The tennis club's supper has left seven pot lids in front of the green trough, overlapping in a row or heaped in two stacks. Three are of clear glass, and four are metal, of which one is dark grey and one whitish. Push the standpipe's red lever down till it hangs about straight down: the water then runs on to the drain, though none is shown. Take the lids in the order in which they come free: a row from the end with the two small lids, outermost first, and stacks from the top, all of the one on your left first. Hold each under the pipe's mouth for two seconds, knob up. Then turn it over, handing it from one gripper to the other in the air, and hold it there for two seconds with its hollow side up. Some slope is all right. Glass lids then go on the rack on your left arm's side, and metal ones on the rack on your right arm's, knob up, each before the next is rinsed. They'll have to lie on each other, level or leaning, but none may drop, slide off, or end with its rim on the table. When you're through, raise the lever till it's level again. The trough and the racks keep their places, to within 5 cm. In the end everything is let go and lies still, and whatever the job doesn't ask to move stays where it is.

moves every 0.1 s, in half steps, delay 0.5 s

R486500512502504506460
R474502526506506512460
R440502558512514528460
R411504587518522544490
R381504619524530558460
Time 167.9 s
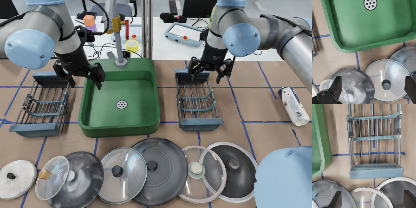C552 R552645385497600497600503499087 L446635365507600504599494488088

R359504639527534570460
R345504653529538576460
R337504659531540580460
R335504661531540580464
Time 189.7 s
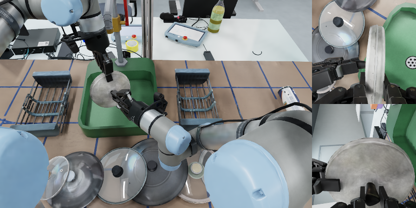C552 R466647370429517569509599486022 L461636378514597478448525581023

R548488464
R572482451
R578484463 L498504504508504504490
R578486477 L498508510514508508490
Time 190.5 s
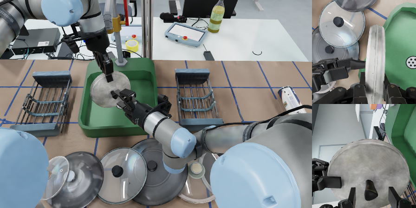C552 R470646367429517569509598485050 L461636378514597478448526581023

R506496500 L494538554588540537490
R504496500 L496536554590540535490
L496534550588538531490
L496530548584536527490
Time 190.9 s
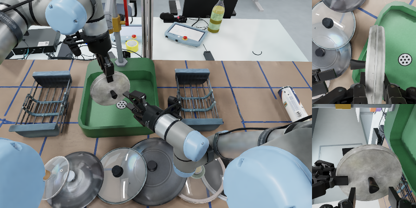C552 R478645365429517569509598485050 L461638380506599489452512587023

L496528544580534521490
L496526540578534519490
L498524538576532515490
L498524536574532511490
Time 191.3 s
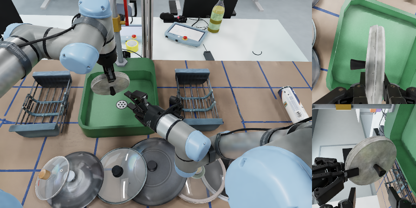C552 R479645365429517569509598485050 L460643387492597524468474591023

L498524534572530509490
L496526534570530507490
L496524532568530505490
L496524532568530503490
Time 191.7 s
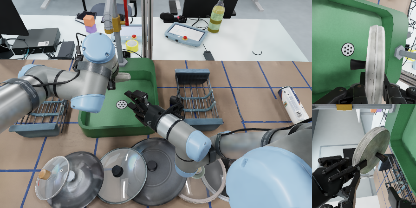C552 R479644365429517569509599486050 L460647393490582557485442580023

L498520526560526500490
L498518522552522498490
L498512514538516498490
L498508508524510500490
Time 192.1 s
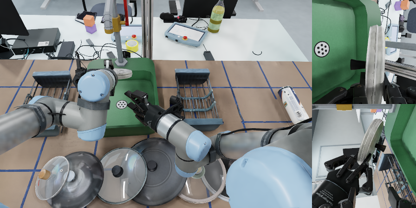C552 R479644365429517569509599486050 L460650398497561580496420560023

L498506504514506500490
L498504502506502500490
L498504502
hold
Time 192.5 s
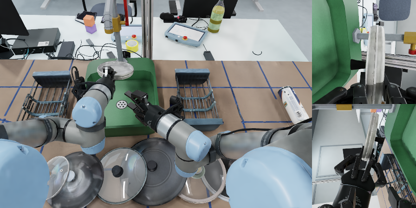C552 R479645365429517569509599486050 L460653402506538592502408538023

hold
hold
hold
hold
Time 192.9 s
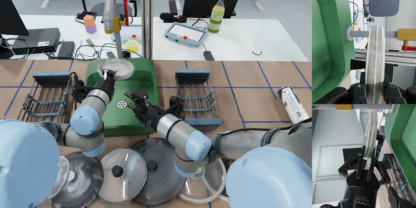C552 R479645365429517569509599485050 L460653402510531595503405531023

hold
hold
hold
hold
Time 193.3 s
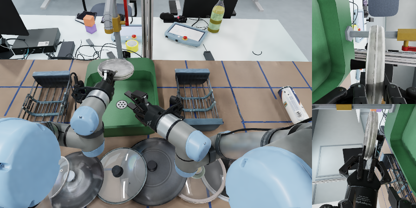C552 R479645365429517569509599485050 L460654402509531595503405531023

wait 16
L500498496492496502490
L500494492484492502490
L498488482468482502490
L498480476454476502490
L498478470444470502490
L498474464438468500490
L498472460436466497490
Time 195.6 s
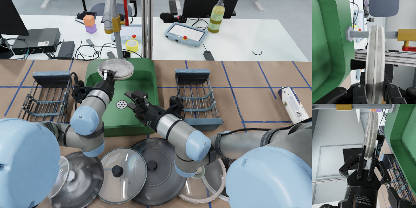C552 R479645365429517569509599485050 L460654402509532594503405532023

L498470458434464495490
L498468456432464493490
L498468454430462491490
L498466452428462487490
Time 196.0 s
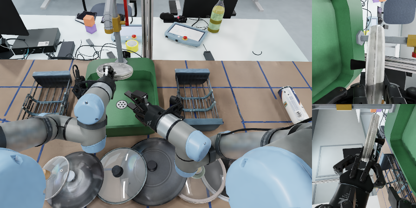C552 R479645365429517569509599485050 L460652400501547588500412547023

L498464450426460483490
L498462446422458477490
L500460444420454473490
L500458440414450465490
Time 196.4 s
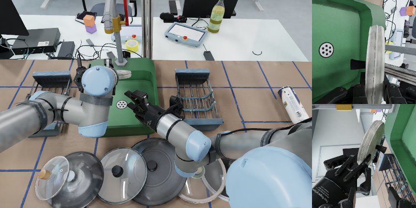C552 R479645365429517569509599485050 L460650396491570571490428569023

L503454436410448459490
R492500492502506498500 L505452436412448453490
R486498486502510496500 L504452438414448451490
R480496480504516494500 L504458448430456455490
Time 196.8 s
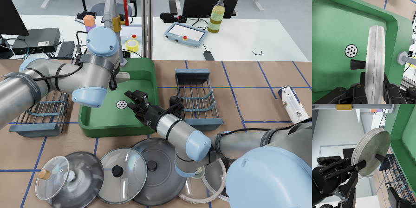C552 R479645365429517569509599485050 L460646391487589544473454584023

R476496476504518492500 L504464460444464462490
R480494480504514494500 L502476474462476474490
R486496486502510496500 L502484484476484484490
R492496492502506498500 L500492492488492492490
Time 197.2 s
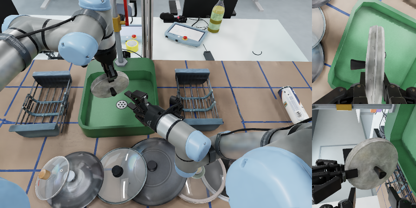C552 R479645364430517569509599486050 L461641384497600508451491587023

R496498496 L500496496494496496490
hold
hold
hold
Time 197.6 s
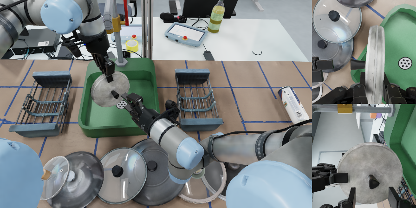C552 R476644362435518574511598486050 L461637379514598484439521576023

hold
hold
hold
hold
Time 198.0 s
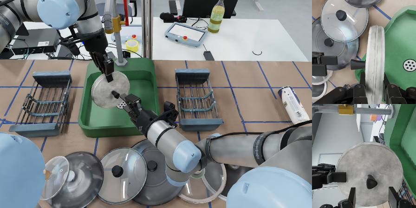C552 R476644361436517575511598487050 L461636378517597481438526574023

R490504512
R480508522
R464512542502500502500
R450518556
R446518562
R446516560
R462510544502500502460
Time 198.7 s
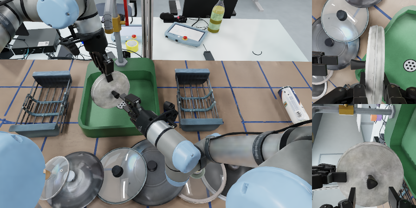C552 R475644361436517575511599487050 L461636378517597480437526574023

R476508526500500500460
R488504514500500500460
R496502506
R498502502500500500463
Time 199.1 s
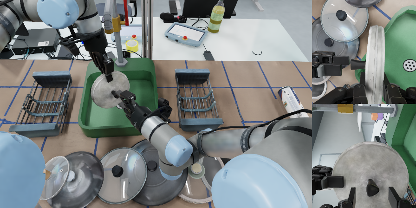C552 R470646367436516575511599488050 L461636378517597480437526574023

R500498500502500500477
R500496500502500500477
R500496500500500500477
hold
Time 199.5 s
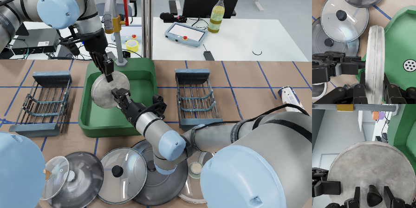C552 R467647371436516575510599488030 L461636378517597481438526574023

hold
L500500500500500500530
L500500500500500500530
L500500500500500500530
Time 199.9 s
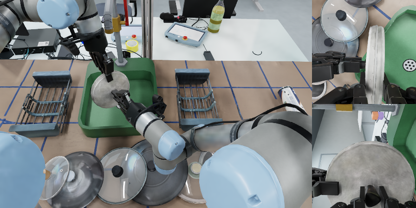C552 R467647372436516575510599488023 L461636378517597481438526574023

L500500500500500500530
L492482498500500500524
L484466498500500500509
R514504504496500496490 L458428490502502500512
R530510510490500492490 L434398483504506498512
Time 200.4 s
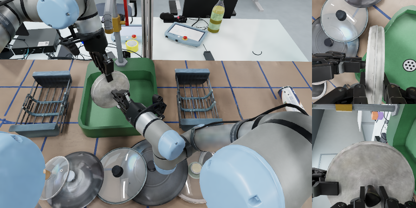C552 R466647372436516575511599488023 L461636378517597481438526574026

R570526523478498480490 L408446451512526492512
R604540535466498470490 L391502421522544488512
R636550545454498462490 L379564395530560484500
R658558551446498456490 L375608379536570480500
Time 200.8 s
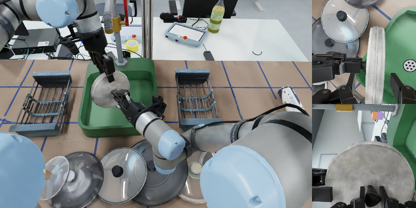C552 R467647372436516575511599488023 L460635378517597480438526574053

R670562551442498454490 L373632371538576478500
R674564551440498452490 L375644367540578478500
R678564549440498452490 L377648367540580478500
R680562551440498452490 L377650367540580478500
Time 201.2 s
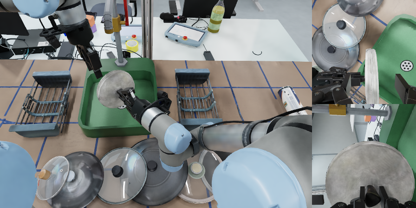C552 R473649374437526573518596480023 L451628373518597483445524580065

R686562551438498450490 L381646371538578480500
R692564554436498447490 L385642373538574480500
R700566556434496445490 L389638377536572480500
R706566558432496443490 L393632381536570480500
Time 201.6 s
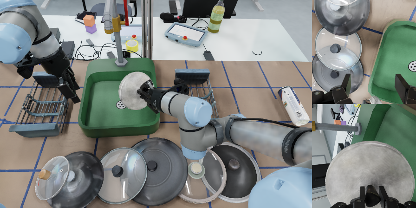C552 R492656381445554564536584460023 L435642358522597492474514596065

R708568558430496443490 L397628385536568482500
R710568558428496441490 L399626387534566482500
R694576554434498447490 L401622389534564482500
R676584547440498452490 L403620391532564482500
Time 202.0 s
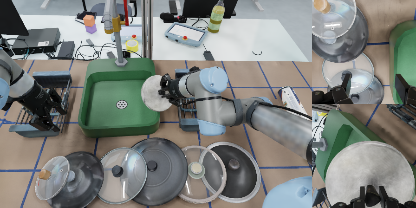C552 R514664388459578547552562441023 L420659342530596499507499600065

R630584535456498464490 L417602407528554484500
R588582523470498476490 L431584421524546488500
R550562512482498486490 L454558448516530492500
R526544506490500494490 L472536468510518494500
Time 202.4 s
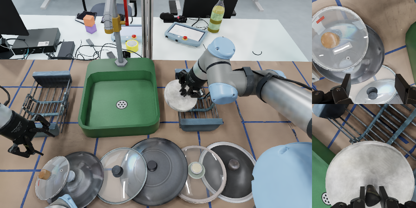C552 R538672396480596521564530429023 L407675328537593503535484592065

R514528502 L484520482506510496500
R508516502 L492510492
R504510500 L496504496
R504508500
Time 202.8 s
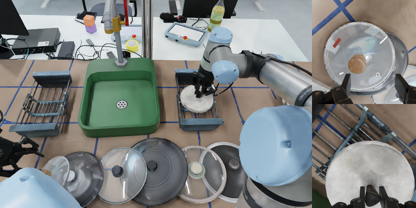C552 R555681400496600502567504426022 L397688317544590504554470579065

R502506500
R502504500
hold
hold
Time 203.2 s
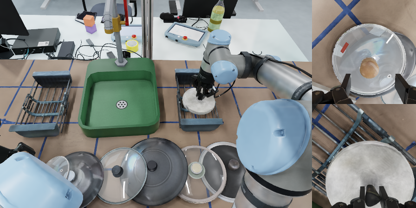C552 R558685401498600499567501426022 L394691314546589504558467575065

hold
hold
R498510500504500498490
R498520498506500498490
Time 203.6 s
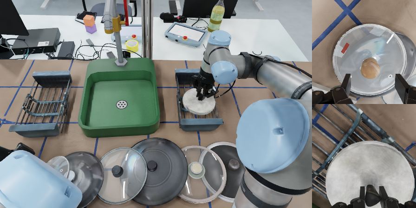C552 R558686401498600498567500426022 L394691314546589504558466574065

R498542498506500498490
R498560498
R498578498
R498590498
R498586498
R498578498
R498562498
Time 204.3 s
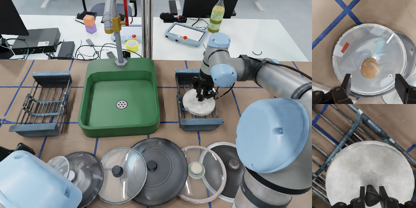C552 R558688401498600500567501426022 L394691314546588504558466574065

R498548498
R498532498
R498520498
R498510498
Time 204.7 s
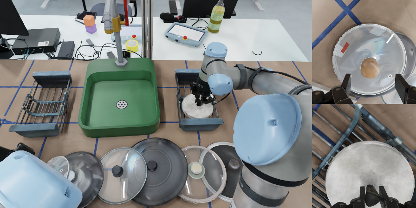C552 R558698401498600501567502426022 L394691314546589504558466574065

R498506498
hold
hold
hold
